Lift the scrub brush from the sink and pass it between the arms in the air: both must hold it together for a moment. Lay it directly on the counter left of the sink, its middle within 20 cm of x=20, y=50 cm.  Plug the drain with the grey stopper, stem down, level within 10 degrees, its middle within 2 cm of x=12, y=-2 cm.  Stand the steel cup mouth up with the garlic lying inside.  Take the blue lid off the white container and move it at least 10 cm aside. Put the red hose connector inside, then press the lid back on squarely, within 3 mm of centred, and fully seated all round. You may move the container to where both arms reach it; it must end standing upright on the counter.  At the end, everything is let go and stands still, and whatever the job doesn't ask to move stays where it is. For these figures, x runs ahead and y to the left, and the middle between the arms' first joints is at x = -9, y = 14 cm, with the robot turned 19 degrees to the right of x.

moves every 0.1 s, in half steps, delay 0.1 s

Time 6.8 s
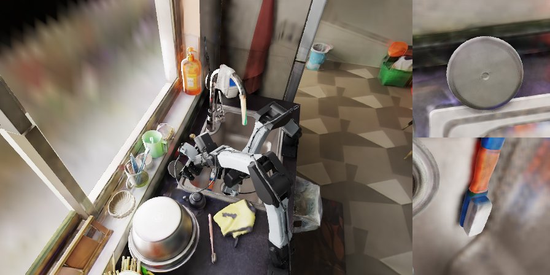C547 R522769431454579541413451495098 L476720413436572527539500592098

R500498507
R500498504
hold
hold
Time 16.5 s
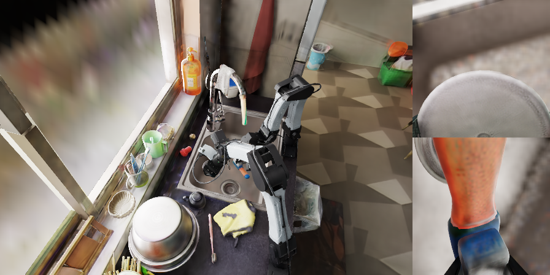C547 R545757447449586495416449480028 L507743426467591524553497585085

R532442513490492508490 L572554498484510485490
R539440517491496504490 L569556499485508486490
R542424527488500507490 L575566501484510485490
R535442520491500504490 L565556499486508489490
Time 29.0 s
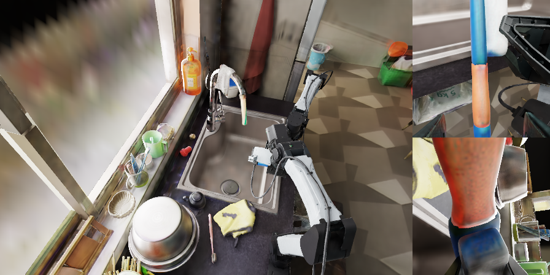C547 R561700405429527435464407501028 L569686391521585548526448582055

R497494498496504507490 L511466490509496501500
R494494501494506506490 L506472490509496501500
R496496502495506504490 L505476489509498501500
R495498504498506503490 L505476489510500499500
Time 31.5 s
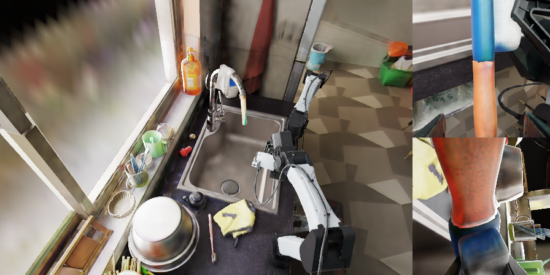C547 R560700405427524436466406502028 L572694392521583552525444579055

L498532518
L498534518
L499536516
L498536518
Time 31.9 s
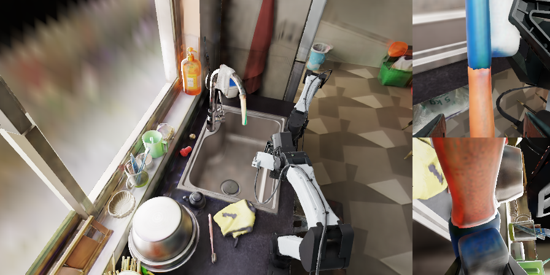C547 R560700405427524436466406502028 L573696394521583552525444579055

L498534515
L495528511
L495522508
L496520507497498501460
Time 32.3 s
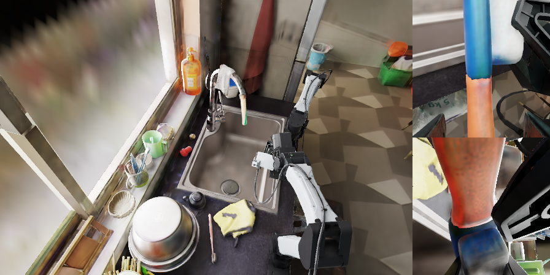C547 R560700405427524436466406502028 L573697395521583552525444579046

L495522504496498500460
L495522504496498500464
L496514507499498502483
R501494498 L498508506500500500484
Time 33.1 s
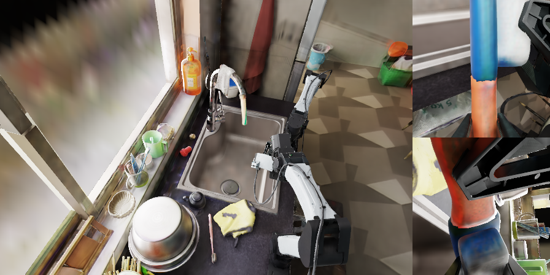C547 R560702405427527437465406500028 L573700395521584550525446580017

R499488497493500503490
R499488497493500503490
R500486496
R500486496
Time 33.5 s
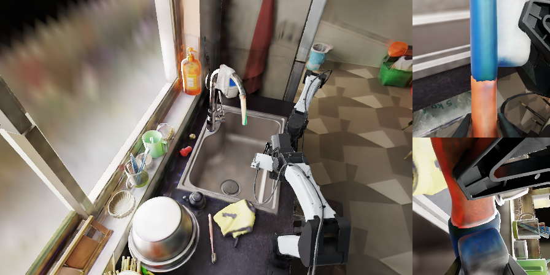C547 R560702405427527437465406500028 L573700395521584550525446580017

R500486496
R500486496
R499486497
R499486497
R499486497
R499486497
R499486497
R499488497
R499488497
R499488497
R499488497
R499488497
R499488497
R499488497
R499488497
R499488497
R499488497
R499490497
R499490497497500501526
R499490497497500501526
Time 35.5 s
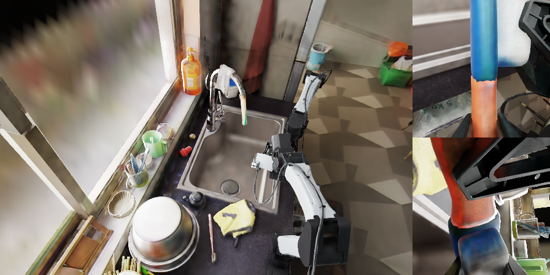C547 R560700405427523436467406503041 L572700396519584551524445580017

R499490497497500501522
R501522503510500495500 L504502493
R501524503510500495500 L507502493498506499490
R501524503512500496500 L507502493498508499490
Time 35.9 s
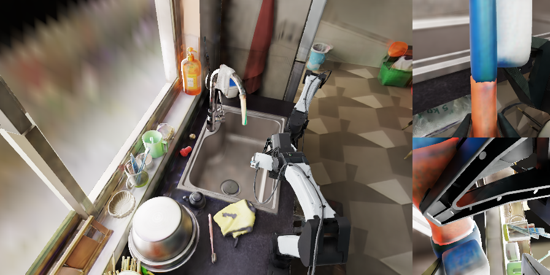C547 R560697404427520435468405507053 L571700396518583552523445580017

R501524503512500496500 L484498473498506499490
R501522503510500495500 L462494455
R500524504510500495500 L444496436493498500490
R498538511516502494500 L443500421487496499490
R499548513519504493500 L458508421482496498490
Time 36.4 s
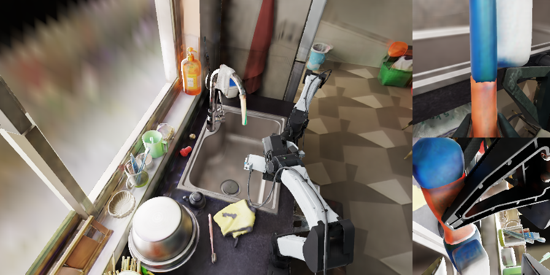C547 R560694403428517433469405509053 L560698391514583554518444581017

R499546513516504494500 L460516418479494496490
R499540513515504495500 L460520418475490494490
R500532512512504496500 L453520413474484493490
R499524509509504496500 L474518429478490493490
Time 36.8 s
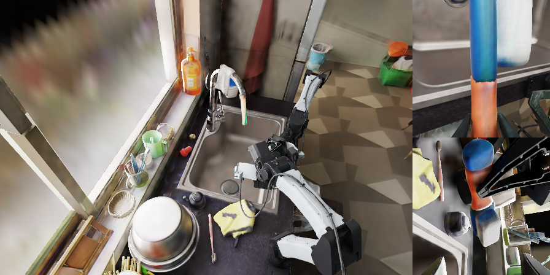C547 R561698404428522434467406504053 L549700383509586549509450586017

R498516506506502499500 L478518427478490493490
R498508503 L476520423480488494490
R499500502 L464524411477482495490
R500496500 L481520426479488496490
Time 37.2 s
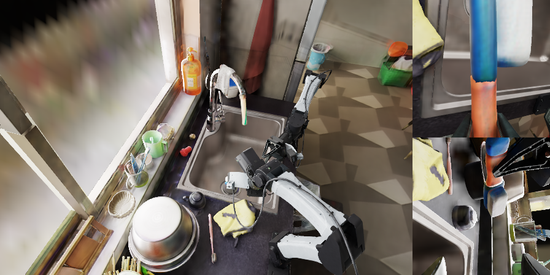C547 R561700404428525435466406502053 L542702376505589546500454589017

R501492498 L491524421479490499490
R499496497 L491528414477488502490
R499496497 L485534398476480504490
R498496499 L493526417479486503490
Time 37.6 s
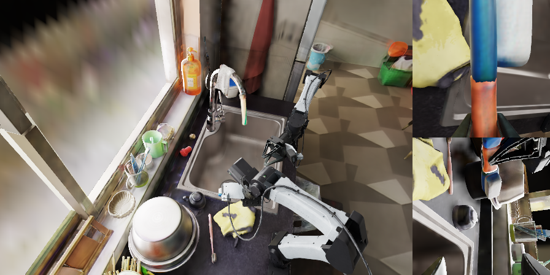C547 R561700404428525435466406502053 L536706365497592540491460591017

R487494494496504495540 L498528418478488505490
R474498488495510490540 L498532413477486507490
R462498485494514484527 L493538399477482509490
R467484484491512487506 L499530416480486506490
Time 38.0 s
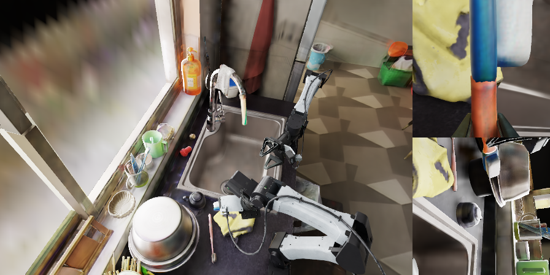C547 R558705404427532439460408499096 L532710354488593534483465592017

R463474484486514489500 L498528421480488506490
R463472484484514488500 L497530420479488508490
R455482481486516484500 L491538406479482510490
R465482485487514487500 L496528424482488510490
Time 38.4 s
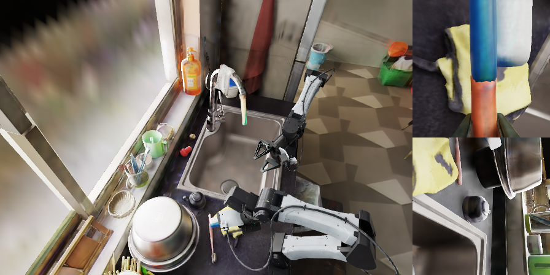C547 R553704402426535443455411504097 L529714344481594527476469592017

R467482484488514485500 L494526427482488510490
R465486485487514483500 L491528425482488510490
R458492485490516479500 L487534413479484510490
R467496488492514483500 L494526432483490508490
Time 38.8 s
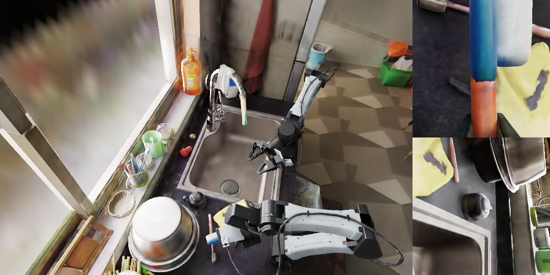C547 R546703399424539448449415511097 L525720331471594517466473590017

R471500486492512483500 L490524434482492510490
R469500485493512481500 L487526430484490511490
R460500484492516479500 L484532417481484512490
R468498487493512481500 L489524436485490509490
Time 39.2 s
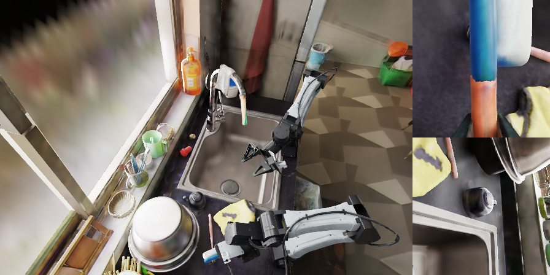C547 R542704398424543452444419515097 L522724321465593509459476588017

R468500487493512481500 L493522436485490509490
R466506486493514477500 L495522430483486508490
R460506481493516477500 L500526422484482506490
R458506480493516474500 L517522421485480502490
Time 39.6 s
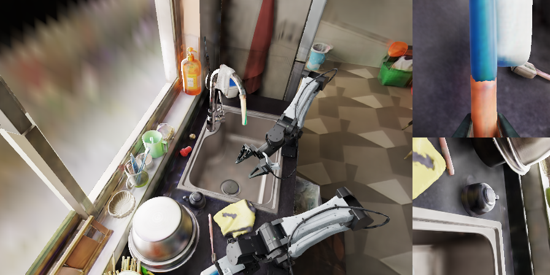C547 R535704395425550457438425522097 L521728308458591497450479584017

R459508483493518474500 L530514419485480498490
R459510486493518474500 L540512426487480494490
R464512486493518474500 L554512435490482489490
R465514487496516473500 L564512441494482484490
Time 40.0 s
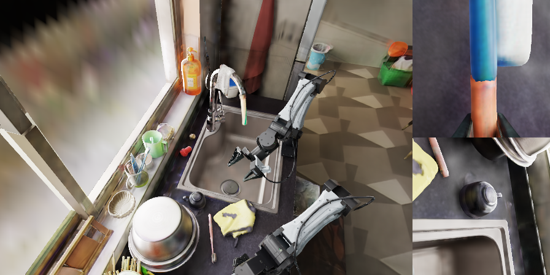C547 R528705392426556462433432529097 L526729294460590484436485576017

R467514488496516473500 L571512444496482481490
R477512492495512478500 L558510465497490482490
R478514493495514478500 L558508465499490483490
R477518495494516475500 L561508460499488483490
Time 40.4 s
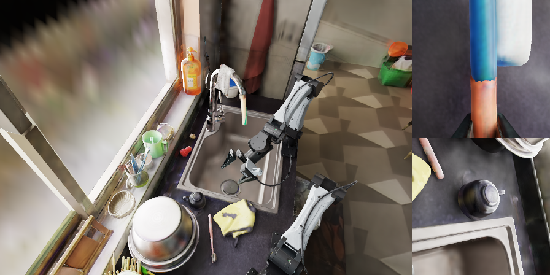C547 R524706391429561465430437534097 L533731287467592478429491570017

R470516491493516474500 L566508452499484483490
R467520493490520470500 L554514456496488483490
R468524494490524467500 L543520459494490487490
R468528494489526465500 L527526472495496490490
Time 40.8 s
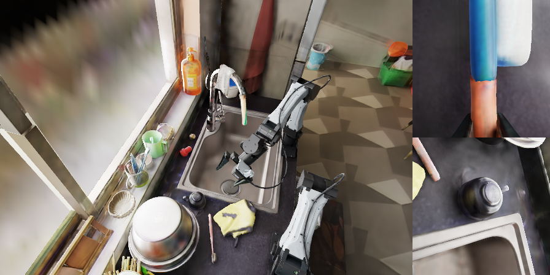C547 R517708388433568470427448544097 L542735278477594475420497560017

R470532495488526464500 L519536486497498493490
R469532497488528464500 L512534500
R471534498489528462500 L510526504
R472532496487528461500 L508516503
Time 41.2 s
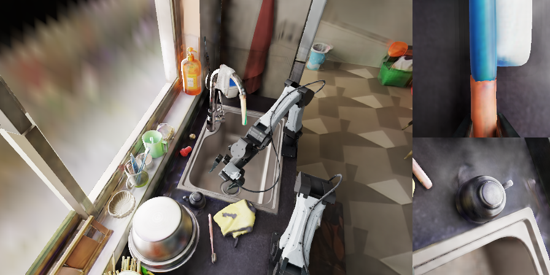C547 R510711387440575474427461557097 L543740276478594473420498560017

R474534496488528459500 L507516504
R475534498488528459500 L509514508
R476536497490528460500 L508510510503500495490
R478538500490528460500 L510506511505500496529
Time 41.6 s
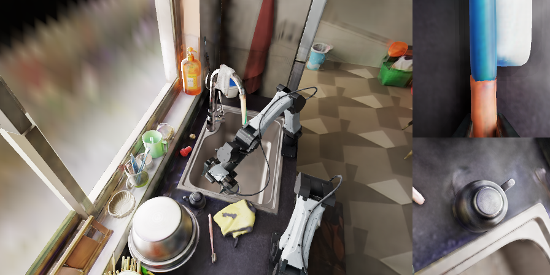C547 R504714385447581476430474567097 L543741276477593472420499561017

R479538499491528459500 L510506514506500494529
R485536502491526461500 L510488514506500494523
R492532505492522464500 L511472516506500494500
R503530507494518468500 L509458515506500494500
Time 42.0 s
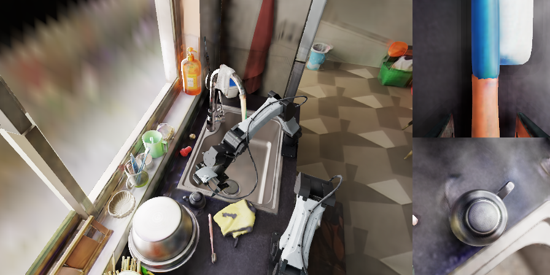C547 R497717384456587477437489577097 L543739276477593472420499561044

R506528506497514472500 L506452509
R507524504498510477500 L509464513508500495500
R507524504498508480500 L510476518508500495500
R507522504499508483500 L510478521508500495500
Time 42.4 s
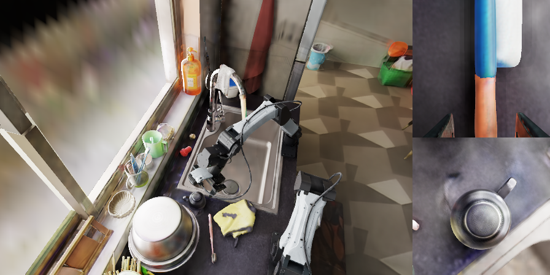C547 R496718383461589477440495580097 L543734276477593472420499561044

R504520505499508483500 L509476515507500497500
R501518506501508484500 L507472512505500496500
R501518506500508486500 L507474512505500496500
R503518507500508486500 L509476513505500496500
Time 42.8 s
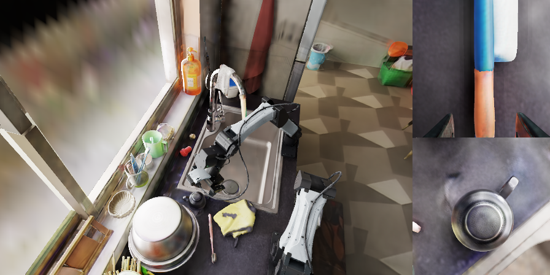C547 R495719383463590477442497581097 L543732276478593472420499561044

R507518507500506486500 L509480513505500496500
R506516506500504488500 L507486512505500496500
R507516507502502489500 L507490512
R507516507502502489500 L507490512
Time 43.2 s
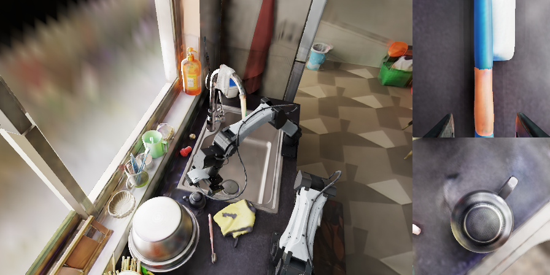C547 R495719383464591477443498582097 L543730276478594473421499561044

R506516506501502491500 L505490510
R506514506501502491500 L506490509
R507510504 L505492508
R503504502 L503496507
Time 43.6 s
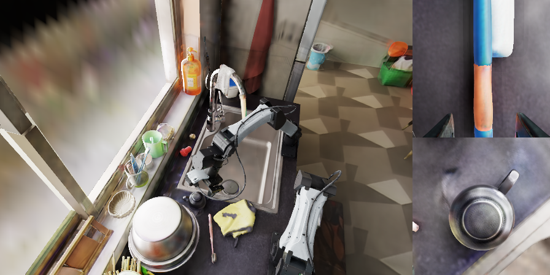C547 R496721384468592478444500583097 L544729277479594474420499561044

L502498504
hold
hold
hold
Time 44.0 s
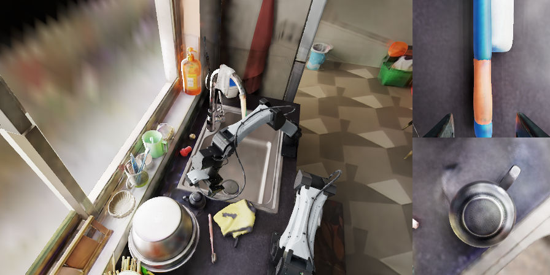C547 R496721384469592478444501583097 L544729277479594474420499560044

hold
R492520495
R483540489
R478554486
R475556484
R475546484
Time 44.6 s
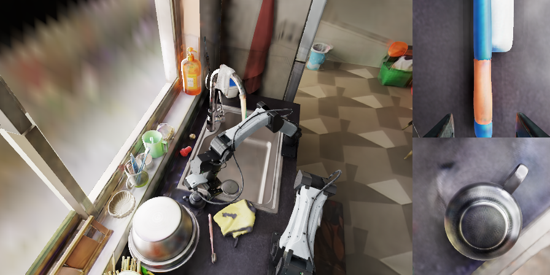C547 R495731383471593480444501583097 L544729277479594474420499560044

R473532483497500508500
R476518485496500510500
R480514487496500507500
R481514488497500505500
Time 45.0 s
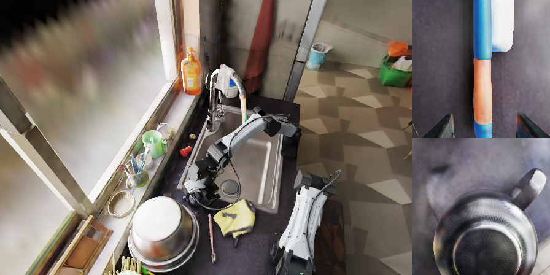C547 R492734381470593479444501583097 L544729277479594475420499560044

R485518490
R488516492
R490512494
R487510494
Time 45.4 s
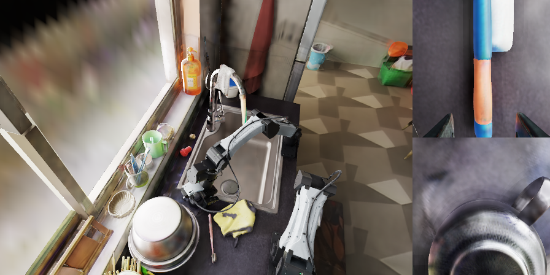C547 R491738380470593479444501583097 L544729277479594474420499560044

R487510491
R487512491
R489508495
R490504496
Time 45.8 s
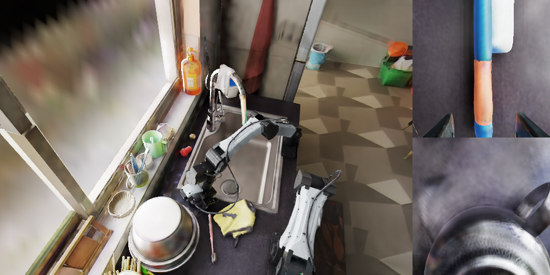C547 R490740380470593479444501583097 L544729277479594474420499560044

R492498497500500504460
R492498497500500504460
R493498496498500503460
R493498496498500503460
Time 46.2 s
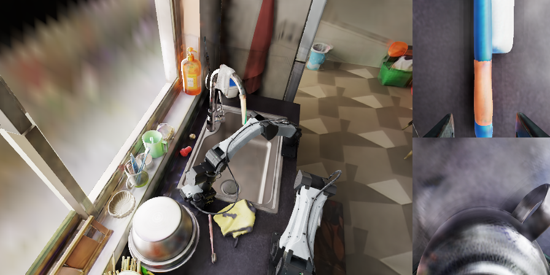C547 R490740380470593479444501583075 L544729277479594474420499560044

R495498497498500503460
R495498497498500503460
hold
hold
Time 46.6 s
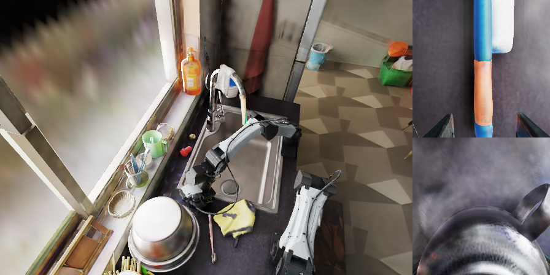C547 R489739379468592477444501583075 L544729277479594474420499560044

R503502502
R505502503
R505500503
R505500503
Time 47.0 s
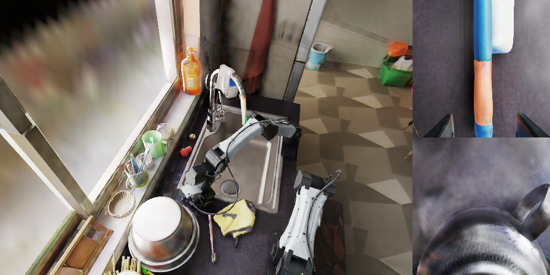C547 R489740379467592477444501583075 L544729277479594474420499560044

R505500503
R505500503
R505500503
R505500503
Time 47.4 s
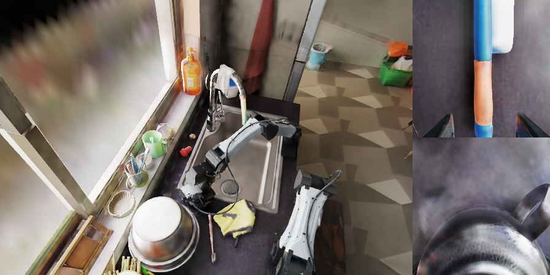C547 R489740379467592477444501583075 L544729277479594474420499561044

R505500503
R505500503
R505500503
R505500503
R505500503
R504500505
R502500504
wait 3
R502484504 L480490520508502505500
R506470506 L458478540518504509500
R506456509 L442468558527506513500
R502454504 L457478553527502510500
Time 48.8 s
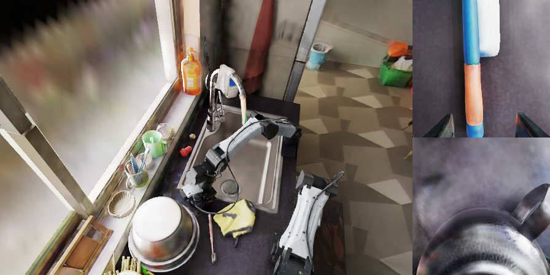C547 R491739380471593478444501583075 L538725280475594479424494565044

R501442503496500507490 L459482561533500512500
R501432506494500510490 L456482569536500511500
R502424508491502511490 L443474578539502513500
R495432504491502511490 L457480563533500512500
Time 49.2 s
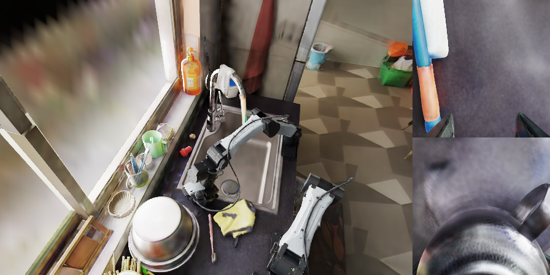C547 R495735383473594479444502583075 L529720287469595491428482567044

R489428495483502515490 L459480564534498510500
R492430490478502519490 L456478569537498509500
R496428491474502519490 L443470578540502511500
R484428480473502521490 L459476561534500510500
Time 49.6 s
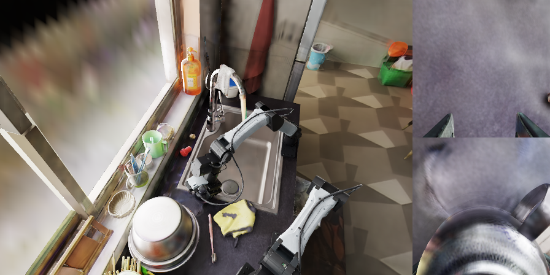C547 R499731386473593477445505583075 L521716295464593504431470566044

R477420473465502525490 L464476565537500509540
R481418474461502527490 L463476573538502510540
R488420478459502526490 L458472580540504511535
R487408475453502529490 L466472590545506512515
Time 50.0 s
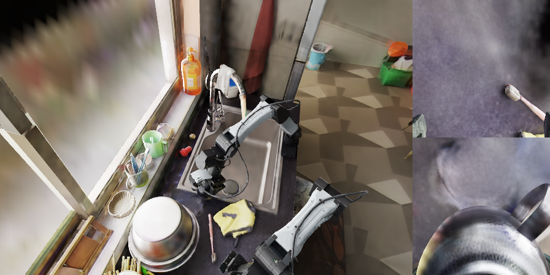C547 R502727387469590468446512583075 L515712304459589518436457563094

R483398470448504533490 L475472598548508510508
R481404471453504529490 L486478586543508506500
R480400468452502531490 L494478591546508506500
R482398469449502532490 L500478597548510507500
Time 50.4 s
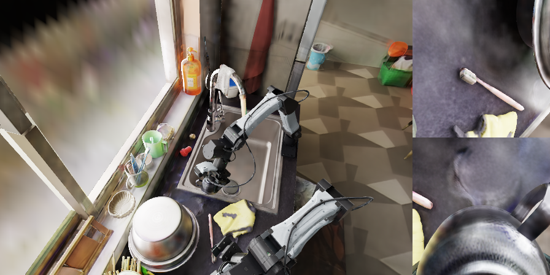C547 R504721388464582456447520582075 L511710313456584533441445559098

R487408473456502529490 L504482588543510506500
R487400475452502531490 L508484595546510506500
R487392473448502533490 L510486599549512505500
R487400475455502530490 L510488589544510505500
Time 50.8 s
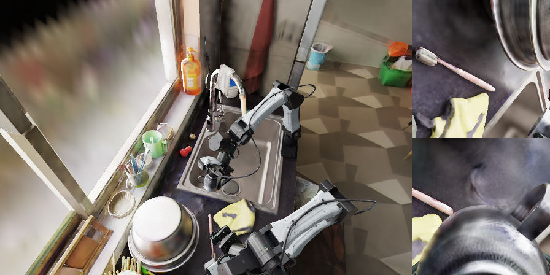C547 R507716389459573445448530580075 L511707326456574550447433552098

R489394476452502531490 L507482590545510507500
R491390477450502534490 L505480593547512508500
R495400482454500532490 L506482584543512506500
R500396486452502534490 L503480585545512507500
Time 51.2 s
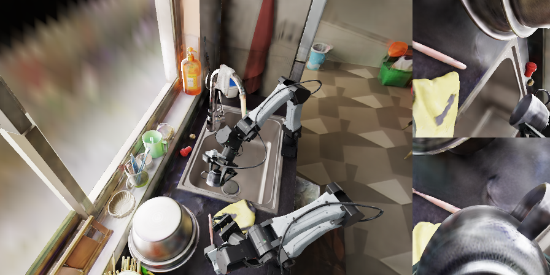C547 R511710389454561435448541575075 L512705340457561567454422542098

R503390488450502537490 L501476588548510507500
R505396489456502536490 L504478579543510506500
R508392491452502538490 L504470579545512507500
R512386493450502542490 L505466581547514508500
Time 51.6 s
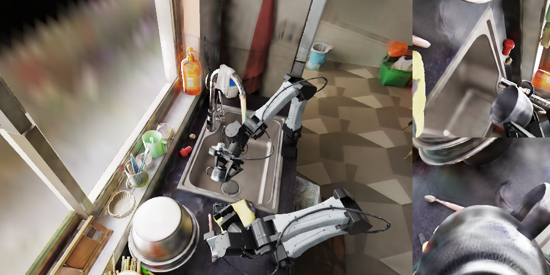C547 R515706391449550430448547571075 L512703350459549577459415532098

R509396494455502538490 L509472572541514507500
R512388496454502539490 L519460567540518509500
R514380497450502542490 L525448566538522510500
R514390500455502538490 L528454556532522509500
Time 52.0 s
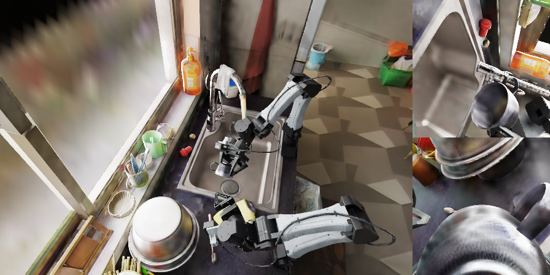C547 R521702393444534424446554564075 L515699362466531589466408519098

R519388500455502538490 L542450557532526509500
R521384501453502541490 L548448552532526509500
R522390502455502538490 L552452549528528508500
R526388504454502539490 L554450549528530508500
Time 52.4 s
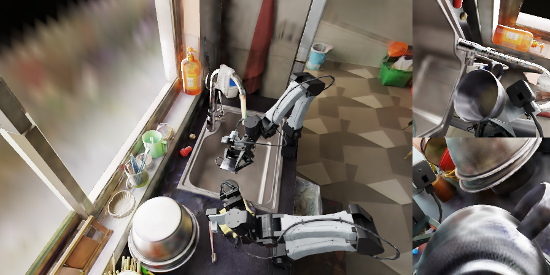C547 R525698395440519422444560558075 L521692370476518595473404511098

R525386506454502539490 L551450547526528507500
R529388507455502540490 L552458545526528507500
R522396502463502536490 L538466529520520506500
R521398501466502535490 L533468523517516506500
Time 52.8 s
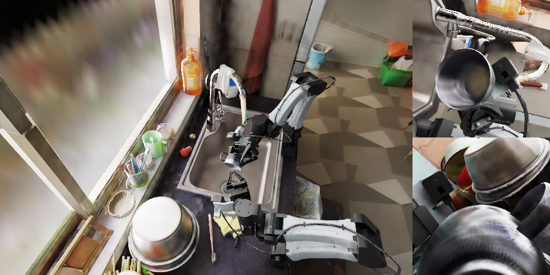C547 R529693397439506421441563551075 L527686376487507599476403504098

R518402502468502532490 L529472521515514507500
R518410505469502530490 L531480522513514506500
R517418504473502528490 L524486518512512503500
R517422504476502527490 L519490512510508504500
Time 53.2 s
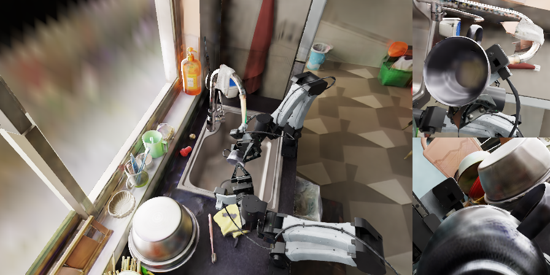C547 R530690398438498422439564547075 L531682380494501600480402500098

R515424502476502527490 L517492511508506503500
R517424504477502525490 L515494510508506503500
R517426504477502525490 L515496510506506502500
R515430502478502524490 L512498510507506500500
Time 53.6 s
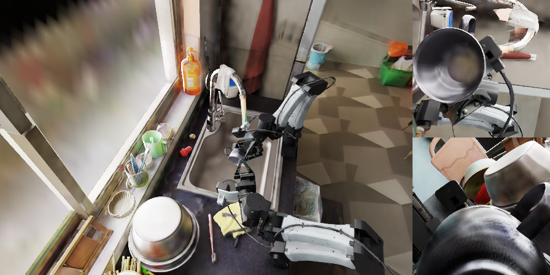C547 R532688398437493422438564545075 L533679381498498600482402498098

R513432501479502525490 L510502506
R511434502481502523490 L506506502
R509438501484502521490 L503506499
R507444500485500519490 L503506499
